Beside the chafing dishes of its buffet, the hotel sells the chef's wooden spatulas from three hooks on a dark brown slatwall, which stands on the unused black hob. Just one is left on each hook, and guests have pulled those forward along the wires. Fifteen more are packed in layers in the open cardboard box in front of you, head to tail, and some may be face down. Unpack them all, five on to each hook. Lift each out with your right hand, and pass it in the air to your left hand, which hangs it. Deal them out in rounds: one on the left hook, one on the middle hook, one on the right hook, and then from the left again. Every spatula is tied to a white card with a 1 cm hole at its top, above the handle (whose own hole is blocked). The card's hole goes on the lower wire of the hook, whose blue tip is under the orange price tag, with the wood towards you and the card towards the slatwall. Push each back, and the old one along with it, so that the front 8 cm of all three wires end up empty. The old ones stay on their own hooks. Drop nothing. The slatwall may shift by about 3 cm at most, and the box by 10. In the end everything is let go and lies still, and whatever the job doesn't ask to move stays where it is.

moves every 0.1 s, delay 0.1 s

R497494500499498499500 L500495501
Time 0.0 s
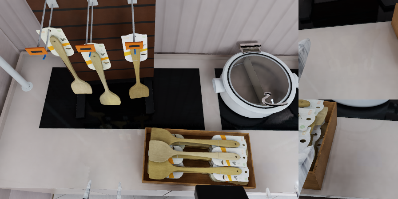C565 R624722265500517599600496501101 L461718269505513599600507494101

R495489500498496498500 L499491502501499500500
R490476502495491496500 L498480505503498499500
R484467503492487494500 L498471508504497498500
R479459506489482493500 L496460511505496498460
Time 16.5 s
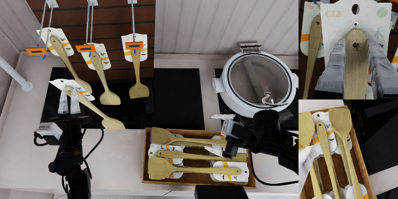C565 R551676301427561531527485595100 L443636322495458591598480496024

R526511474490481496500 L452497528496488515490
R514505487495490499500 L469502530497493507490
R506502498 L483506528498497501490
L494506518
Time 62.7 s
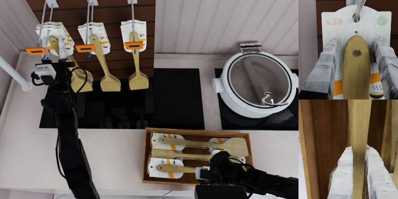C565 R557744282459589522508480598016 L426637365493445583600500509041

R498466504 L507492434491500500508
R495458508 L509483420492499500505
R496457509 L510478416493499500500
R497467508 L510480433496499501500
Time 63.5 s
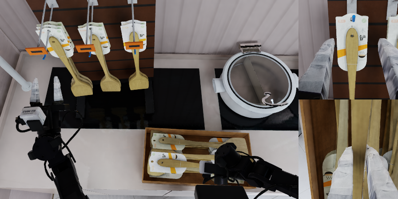C565 R557726284460589522508480598016 L430632329492460591600500509049

R499497501 L499503500
R498497501 L499503500
R499497501 L499503500
R499498500 L499502500
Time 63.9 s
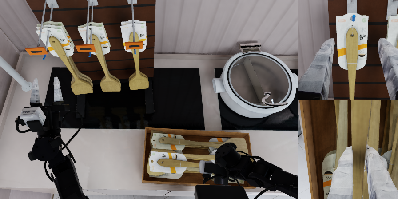C565 R557726285460589522508480598016 L430633329492461592600500509049

hold
hold
hold
R495496505501500500490 L502501501500500495500
R490492510503499500490 L504501502499500491500
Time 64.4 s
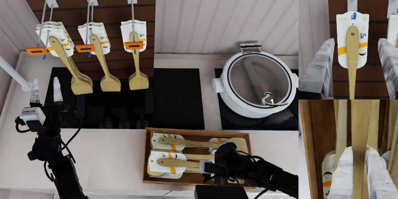C565 R557725285459589522508480598016 L429634329491461592600498509049

R478485522508499502490 L511501503499500482500
R470480531511499502490 L517500502499500474500
R459476539515500503490 L525500499500500469500
R452474545518501503490 L527500496500499466500
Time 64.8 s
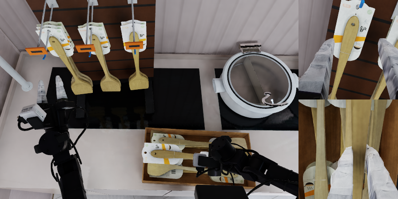C565 R547718297458584535508465593016 L431637330474472592591462515049

R444476546520502504490 L530501495500499467500
R440477547521504505490 L530502494500497469500
R437477543522507508490 L533506495498496473500
R435477541523509511490 L535510496495496476500
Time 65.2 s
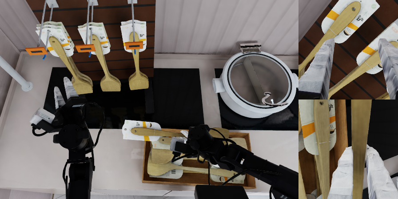C565 R528710314458570557515443581016 L438640328457488590566429522049

R437470533522509516490 L542517496490497483500
R441464529521509519490 L548524496486498490500
R453460522518507520490 L550529498484501498500
R464455518516506522490 L547529500483503504500
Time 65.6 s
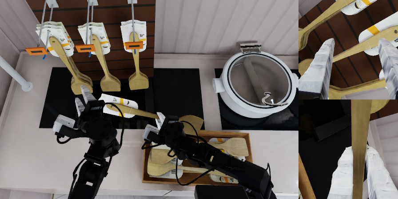C565 R506699328456541580536427558016 L451648324448511585547421539049

R480467510510504515490 L531523506489504504500
R490481504505502509490 L518516513494504503500
R496492501502500504490 L506508509498501502500
R498497500 L503504504
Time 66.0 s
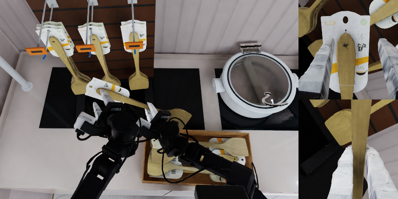C565 R498689332455523586552428547016 L462655326450520584552429547049

hold
hold
hold
hold
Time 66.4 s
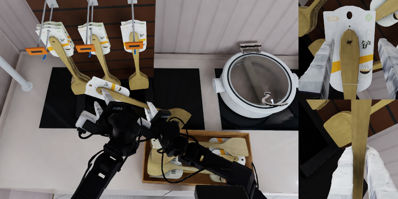C565 R498688333455522586552428546016 L462656326450520584552429547049

hold
L500505504
L499510507
L498514511501500500500
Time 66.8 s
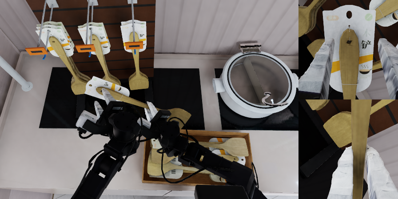C565 R498688333454522586552428546016 L462656327450519585552428547049

L497516513
L496514513
L496510513
L496506511500500500492
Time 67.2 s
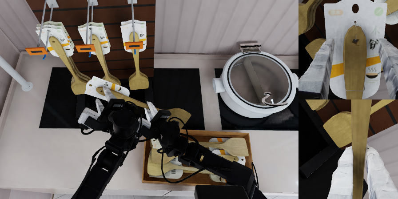C565 R498688333454522586552428546016 L461661331451518585552428546049

L497506510500500500492
L497505507
L498504506
L499502503499500501460
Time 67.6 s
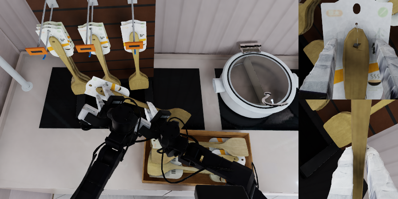C565 R498688332454522586552428546016 L460663334451518585552427545042

L500501502499500500460
L500501501500500500473
L500502501499500500475
L499501501500499500476
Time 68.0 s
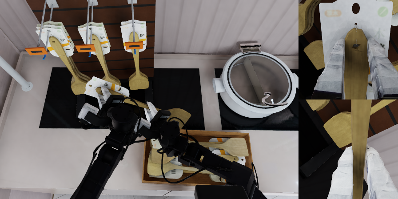C565 R498688332454522586552428546016 L460663335451518585552428546025

L499501501500500500475
hold
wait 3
R500500500500500500535
R500499500500500500535
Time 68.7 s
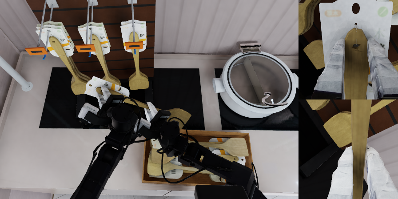C565 R498688332454522586552428546020 L460663335451518585552428546025

R500500500500500499526
R500502500500500499506 L501498499
R500503500 L501498499
R500503500 L501498499
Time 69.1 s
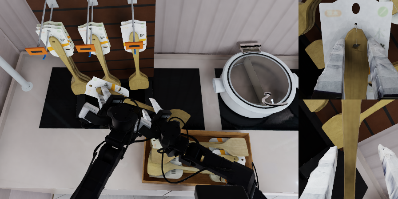C565 R498687332454521586553428546049 L460664335451519585553429546025

R500502500
R501501498
R503501497
R507499492
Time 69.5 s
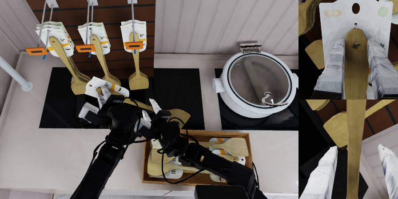C565 R498688332454522586552428546049 L460664335451519585553429546025

R511497489 L499498499
R519492482497491498500 L495489495503501501490
R526488476494482496500 L491480490505503501490
R541479468490474495500 L485466479510505502490
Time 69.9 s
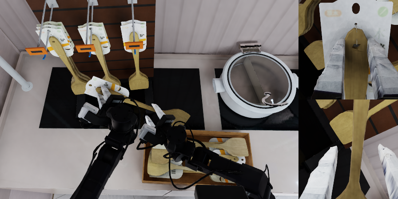C565 R502687325446525580546429553049 L460663335452517586554429545025

R550477462486468494500 L480455470513506504490
R558490460480472493540 L479449463514508510490
R561504462475479491540 L480448460514509515490
R563519476471491488537 L490458473511510526490
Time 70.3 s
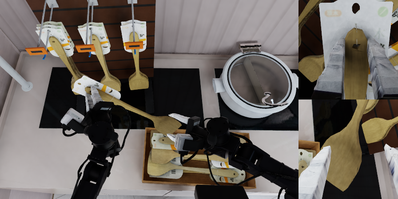C565 R520680308421544542512443581074 L455647327463500593567431526025

R565526492470501485518 L500469488508509537490
R567506489474503491507 L509483508508505540490
R568486479478501497500 L513493522508501540490
R556476476484501501500 L513502534506499532490
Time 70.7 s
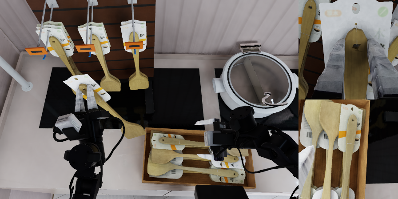C565 R545687299428568514500481598100 L457633323483471594596473509025

R542475479490502503500 L509508541503498523490
R521486487495501502500 L503510538500499512490
R508496497 L499509531499500503490
L498506518
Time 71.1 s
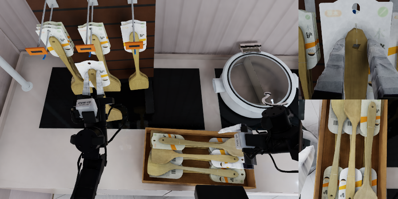C565 R559679292426567506502493600100 L461635336492462592600500509025

L499501507
L499500502
hold
hold
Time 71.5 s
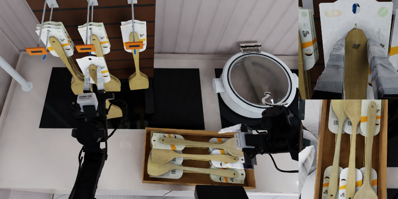C565 R559679292426567506502493600100 L460635339492463592600500509025

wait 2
R499511508498500498485 L499499501
R497522514496501495485 L499499502
R496547526491502488477 L499499504
R495563533489501484484 L500501505
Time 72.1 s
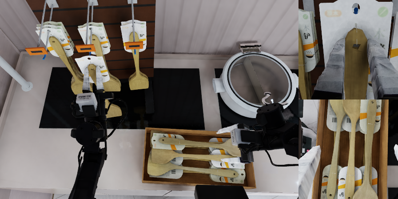C565 R559685295429570504503497600083 L460634339492462592600500509025

R498576535487501482477 L500502506
R501580532486501483484 L500502506
R505570523488501485476 L499502506
R506560516491500487483 L499502505
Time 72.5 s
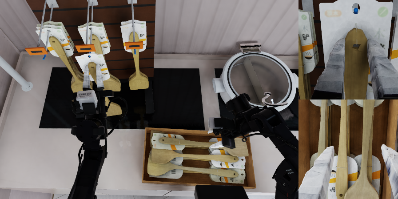C565 R559718309449586489506516599048 L460635341492462592600500509025

R505543508494499491492 L499503505
R503529504496499494500 L500503505
R502517502499500496500 L500502504
R501510501 L500502502
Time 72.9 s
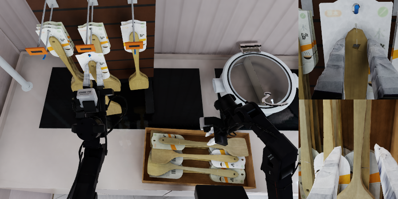C565 R561731311458589483507522597041 L460635342492462592600500509025

R500504499
hold
hold
hold
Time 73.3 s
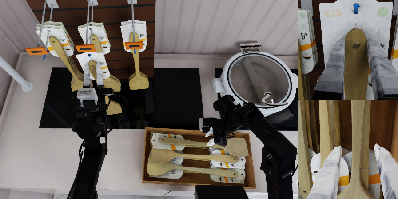C565 R561732311459589483507522597041 L460635342492462592600500509025

hold
R500508499 L500503503500500500507
R500515497 L499505506
R500522494 L499506509499500500517
R500524493499499500500 L499507511499500500517
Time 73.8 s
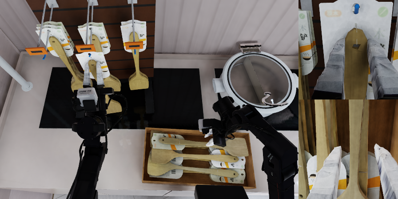C565 R561735311458589485507520598041 L460636343492461592600500509028

R499519493 L498505521500500501510
R499514494 L497504530501500501500
R499507497499499500491 L495504540504499501500
R499504498499499500491 L494506546507499501500
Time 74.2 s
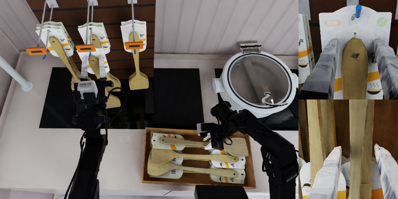C565 R561742310459590484507521598039 L459634350492457590600500509041

R499502499500500500464 L495509547509500501500
R499500499500500500468 L495512546509500501500
R499500499500500500483 L496514538505500501500
R499500499500500500485 L497514530
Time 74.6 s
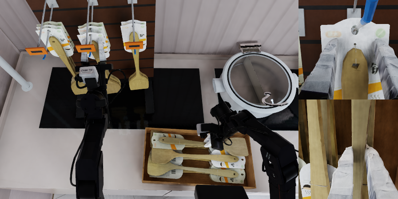C565 R560743309458589483507521598016 L458633365493442581600500509041

R499500499500500500485 L498511519
R499501499500499500485 L499507511
R499495499 L501507496497500500500
R499489499 L503506482495500500500
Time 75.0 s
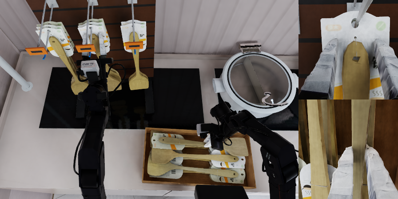C565 R560743309459589483506521598016 L457634368493443582600500509041

R500478498 L505502457492500499509
R500469498 L507492434492500499509
R500464495 L510483419493500499505
R499463493 L510479416493500498500
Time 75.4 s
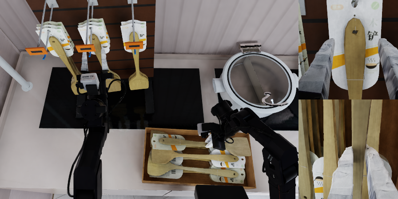C565 R560735307459590482505522597016 L458640355492455589600501509049

R500472493 L508480432495501499500
R499480495 L506481448499501500500
R500490497 L503488471
R500495499 L502498489
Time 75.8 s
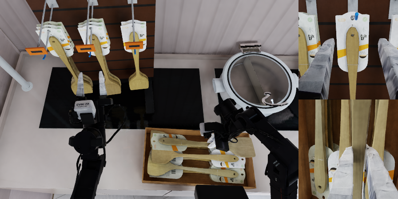C565 R560726305459589482505522598016 L460633333492460591600500509049

R501497501 L501502498
R501498501 L501504501
R501498501 L501503501
L501503501
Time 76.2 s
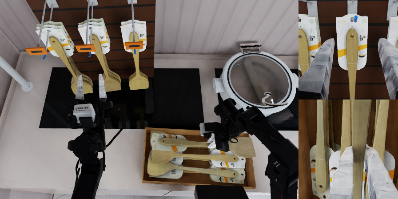C565 R560725304459589483505521598016 L460633331492460591600500508049

L501502501
hold
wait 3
R495496503504499500490 L499501500498500496500
R491493506508497501490 L498503500496499492500
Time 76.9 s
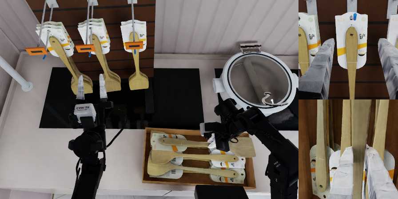C565 R560725305460590485506519598016 L460634332491463592600499509049

R477484511518494502490 L498503499495499485500
R467476517526493502490 L498502498494499479500
R453468519532493505490 L498502496494497475500
R446465522535495506490 L499502494494496472500
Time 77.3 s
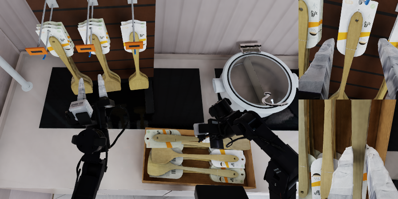C565 R552719311460591506500493600016 L458638332480475595596476514049

R440467520534499507490 L502502493495496471500
R436471519532502508490 L503500493497495471500
R434477517528506510490 L506503494497494473500
R432482516526510512490 L508507495496493475500
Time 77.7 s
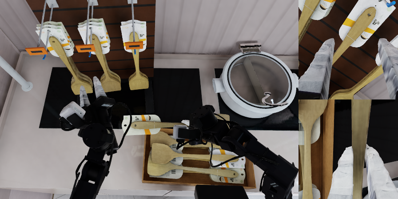C565 R529705321454574549504447585016 L457639329464494593576439525049

R435480515524512517490 L513518494493492481500
R437474514522513522490 L515525492491492485500
R452470513519512523490 L515531494489494493500
R462466513517511524490 L513532496488494499500
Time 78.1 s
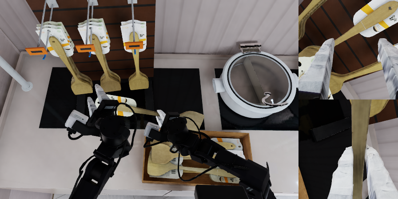C565 R503695330453538580536426557016 L460649324451516586552426543049

R479475508510507516490 L507525504492497501500
R490487503505502508490 L504517511496500502500
R497494501502500503490 L500509508
R498496500 L499505504
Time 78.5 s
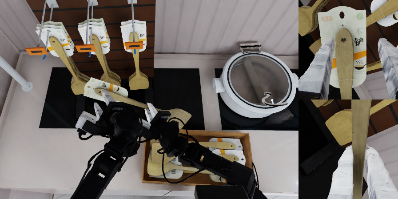C565 R498689332454524586550427547016 L462655325449521583551429549049

L499501502
hold
hold
hold
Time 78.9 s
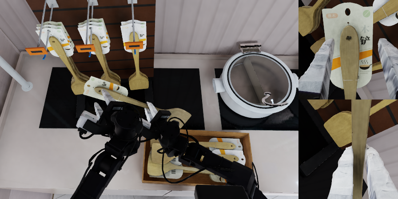C565 R498688332454523586551427546016 L462656325448521583551430550049

hold
hold
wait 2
L498505505499499500500
L497510509
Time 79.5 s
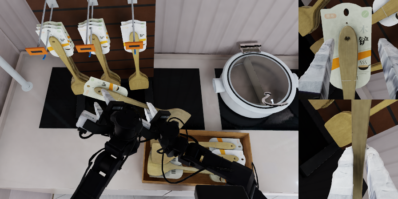C565 R498689332454523586551427547016 L461656326448521583550429550049

L495514513498498499500
L494516515498498499500
L494512515
L495510513
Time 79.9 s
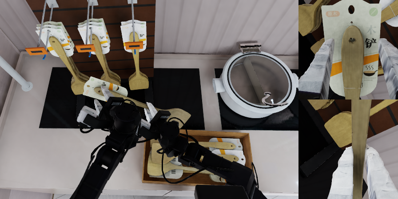C565 R498688332454523586551428547016 L460661331447523582549430552049

L496507510499500500492
L497506509499500500492
L498504506
L498503504
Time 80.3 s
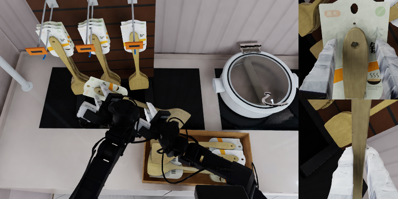C565 R498688332454523586551428547016 L459663335447524582549430552042

L499502502500500500460
L499500501500499500460
L500500500500500500473
L501501500500500501475
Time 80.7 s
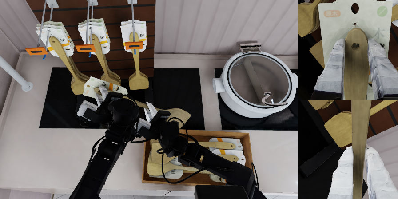C565 R498688332454523586551427546016 L459664335447524581549430552025

L500500500500500500475
L500499500500500500475
hold
hold
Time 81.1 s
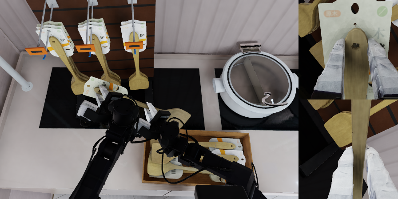C565 R498688332454523586551427546016 L459664336447524582549430552025

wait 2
R501500500500500500535
R501500500500500500535
R501500500500500500526
R499505500499500499507
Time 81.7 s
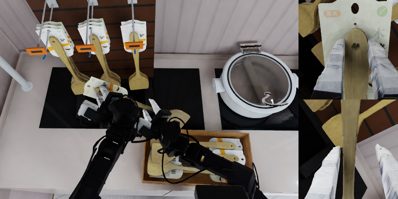C565 R498686332454521586552428546046 L459665336447525581550432553025

R499505500
R499504500
hold
R501500499
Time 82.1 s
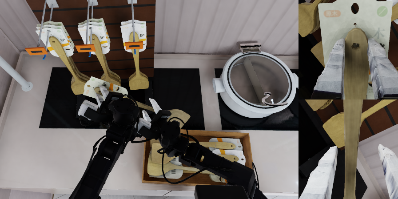C565 R498687332454522586552428546050 L459665336447525581550431553025

R503499497
R506500493
R510497490 L501499500
R521489487498496501500 L502490497503501501490
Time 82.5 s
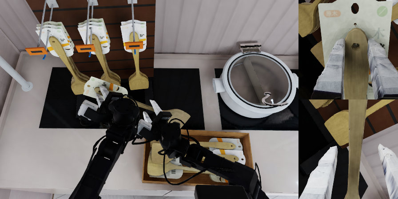C565 R499688331454523586551428547050 L459664336447524581550431553025

R530484485496493501500 L503482495506502502490
R547471483492488503500 L504467487511504503490
R558464481488484505500 L504454480515506504490
R566465476484484504540 L504446472517507507490
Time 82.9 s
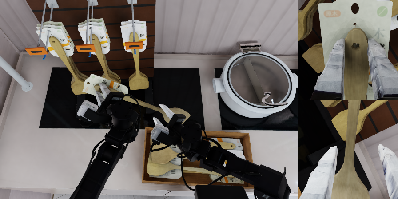C565 R511681323440528575545434561050 L460656334450514585555429544025

R565470470482483503540 L504446468517508509490
R554488473478484500536 L511456471514511518490
R546501480476486498517 L518465475510513527490
R539514486477489494506 L531481489506512533490
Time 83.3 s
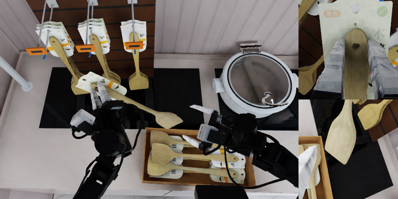C565 R535672309421545541524461589100 L465636324465483592579443520025

R540518488479491491500 L540490501505510536490
R545516477482491490500 L551501519503506534490
R550514468483491490500 L558510532502502532490
R541506469487493493500 L552517543500502523490
